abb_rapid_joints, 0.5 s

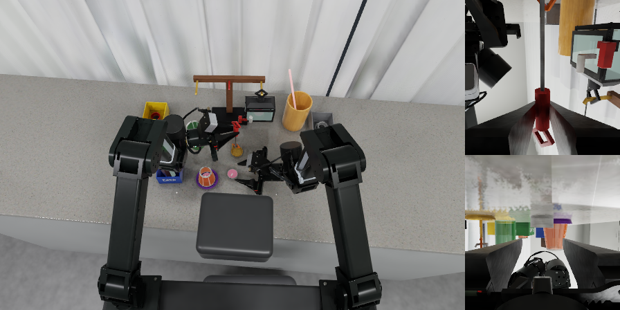R joints 16 144 57 46 -59 -39, 365 -2 39, 14 92 -37, -99 15 -1, 55. L joints -9 149 71 77 69 3, 453 16 147, 22 -98 0, 98 22 0, 15. Camera -17 17 920, 45 1 -89, 2 -100 0
T_ROB_R: MoveAbsJ [15.8,144.2,57.3,45.9,-58.8,-39.3], vmax, fine, tool0;
T_ROB_R: g_MoveTo 55.1;
T_ROB_L: MoveAbsJ [-9.1,149.0,70.5,76.6,69.0,2.9], vmax, fine, tool0;
T_ROB_L: g_MoveTo 14.8;

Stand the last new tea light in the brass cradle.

T_ROB_R: MoveAbsJ [17.5,148.0,59.7,49.2,-57.5,-37.1], vmax, fine, tool0;
T_ROB_R: g_MoveTo 55.6;
T_ROB_L: g_MoveTo 0.0;
